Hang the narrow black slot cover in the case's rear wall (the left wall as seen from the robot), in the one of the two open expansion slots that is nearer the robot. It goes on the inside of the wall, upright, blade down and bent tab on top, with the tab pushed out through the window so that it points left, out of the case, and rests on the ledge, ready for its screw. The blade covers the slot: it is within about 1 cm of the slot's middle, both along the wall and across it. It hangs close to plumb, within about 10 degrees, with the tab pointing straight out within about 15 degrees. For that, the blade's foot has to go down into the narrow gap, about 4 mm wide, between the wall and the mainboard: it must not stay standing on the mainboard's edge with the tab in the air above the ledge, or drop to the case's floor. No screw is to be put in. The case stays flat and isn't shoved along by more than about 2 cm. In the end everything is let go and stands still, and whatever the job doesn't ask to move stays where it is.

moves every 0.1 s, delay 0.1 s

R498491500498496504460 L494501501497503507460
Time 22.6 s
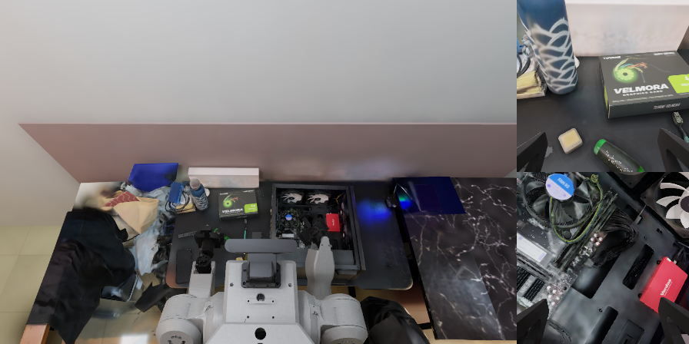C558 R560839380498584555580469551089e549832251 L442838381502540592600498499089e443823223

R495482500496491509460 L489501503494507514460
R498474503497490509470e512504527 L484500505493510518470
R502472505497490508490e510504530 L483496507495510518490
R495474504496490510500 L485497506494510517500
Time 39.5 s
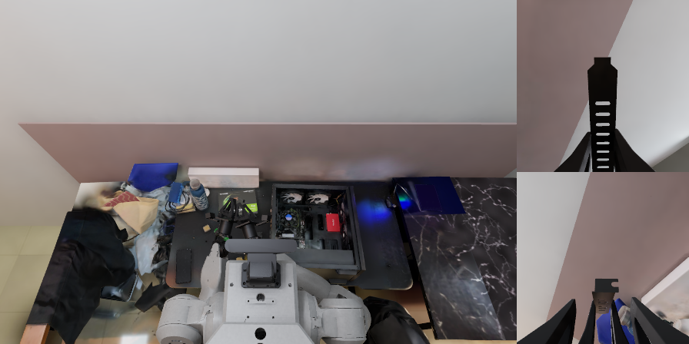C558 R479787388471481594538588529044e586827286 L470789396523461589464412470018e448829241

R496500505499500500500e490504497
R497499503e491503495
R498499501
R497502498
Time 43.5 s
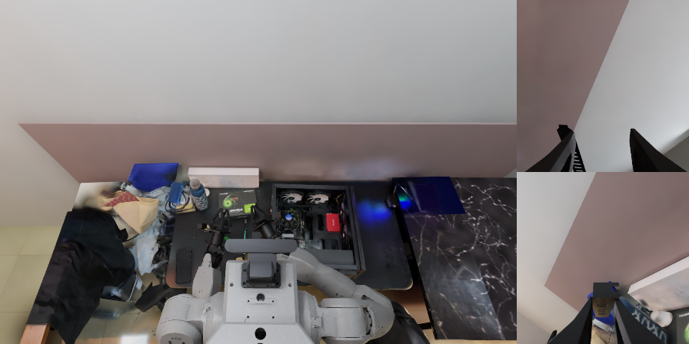C558 R493790387450481584547576545017e611816283 L460794385522459589464412469044e441825229

R517502497502494493490 L492506497
R522502496503493491490 L487508497
R518501498503495494490e522483494 L492506497
R521500496504493492490e527478492 L492508498
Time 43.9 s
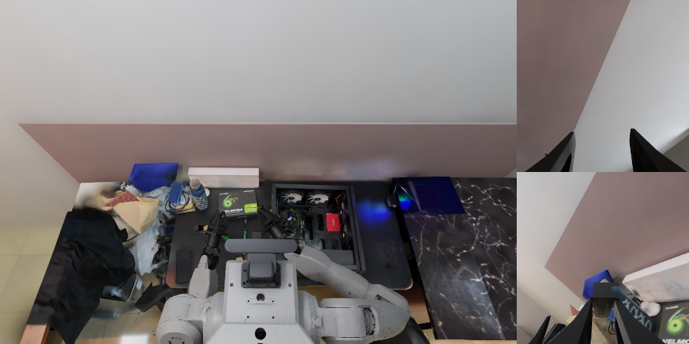C558 R501791385439484578550569553017e624807282 L455797384522460589464412469044e439825227

R515500497503494494490 L495505499
R521506492503492491490 L493505498
R526505492504490490490 L492505498
R523503496503493491490 L495504498
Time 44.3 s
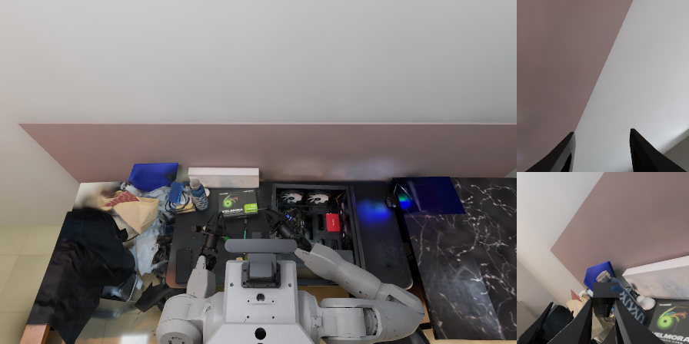C558 R507791382429486569549561563017e633798281 L453798384522459589464412469044e438824227

R526503496504493490490 L497504499
R525501490505489489490 L498502499
R531503488506487487490 L500502499
R534503493507488486490 L500502499
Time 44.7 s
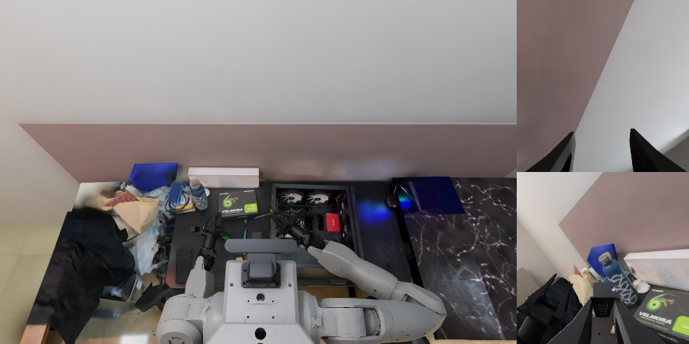C558 R514793378420492559548552571017e643785280 L452798384522460589464412469044e437824227

R532503493507488485490 L500502499
R529507495506489485490
R525506495506488486490e513471497
R523508498507488486490e509479499
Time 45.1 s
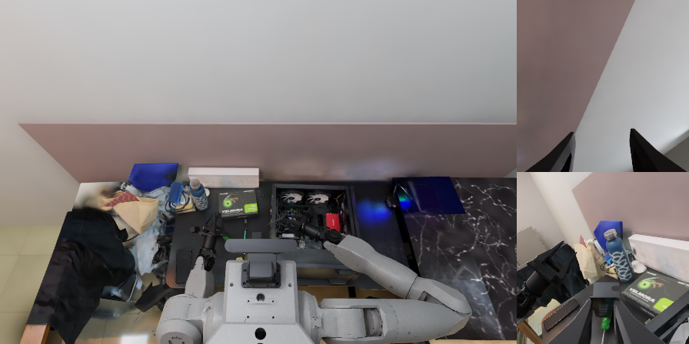C558 R525794374410503543542536583017e652769279 L452799384522460589464412469044e437824226

R521511499506488487490
R516519497505488487490
R514519500506489487490
R504520501507488487490
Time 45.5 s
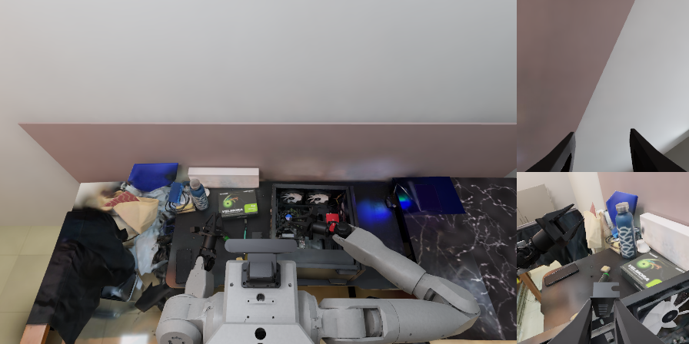C558 R532800373405517527531522593018e654764280 L452799384522460589464412469044e437824226

R496525500507488487490
R488530499506489490490
R485531499505490491490
R487526500503493493490
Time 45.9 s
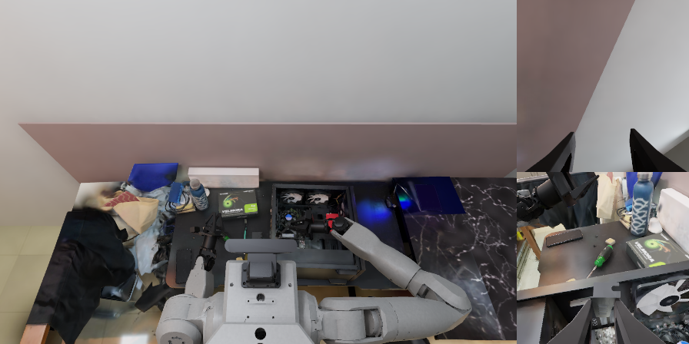C558 R531813371407534512516508598018e651770284 L452799384522460589464412469044e437824226

R488524501503494494490
R487529501504493494490
R487531501503494494490e483528507
R489519500501496497490e487522503
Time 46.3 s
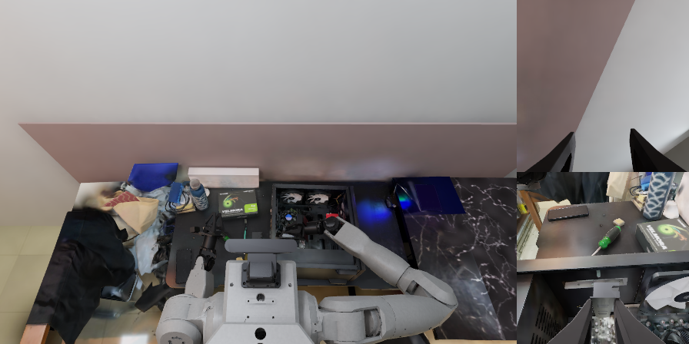C558 R527823371409542506508502600018e647777288 L452799384522460589464412469044e437824226

R489513501
R491516499501499499490
R492517500501499498490
R491513499
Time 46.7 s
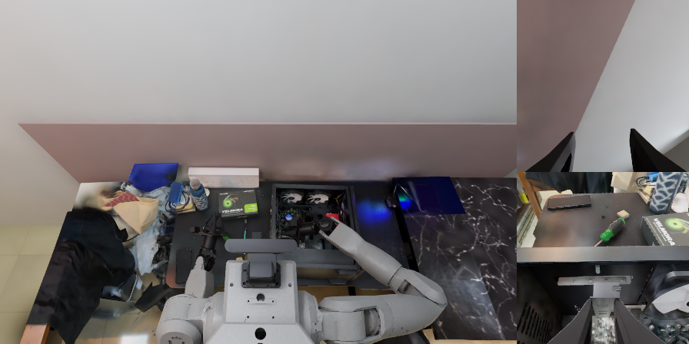C558 R523830371410544503504501600018e642784289 L452799384522460589464412469044e437824226

R493509501501499500490
R495508501
R496507501500499499490
R495506501
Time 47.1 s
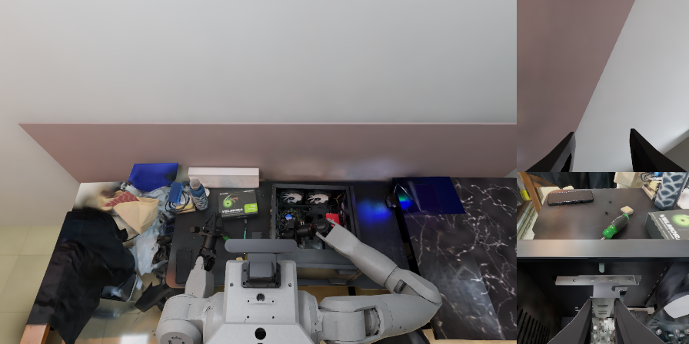C558 R521834370411545503503501600018e640787290 L452799384522460589464412469044e437824226

R495506501
R496506501501499499490
R498504501
R499501502
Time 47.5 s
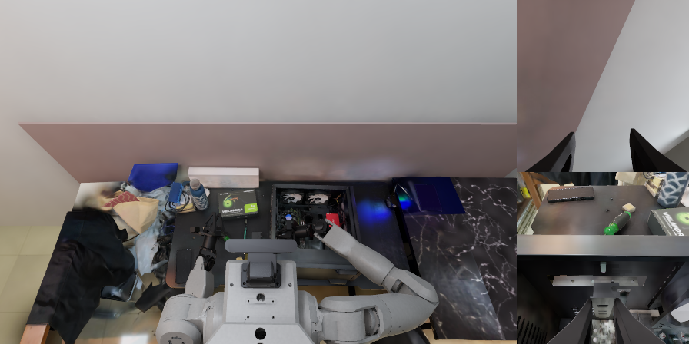C558 R519837370411546502502500600018e639788290 L452799384522460589464412469044e437824226

hold
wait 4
R498502500500501501490
R496505500500501502490
R497504500
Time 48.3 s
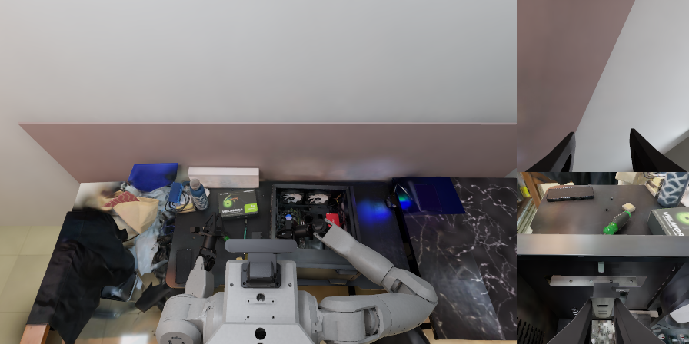C558 R519837371411546502502500600018e639789291 L452799384522460589464412469044e437824226

R497504500
R496506499
R495508499
R494508498500501499490
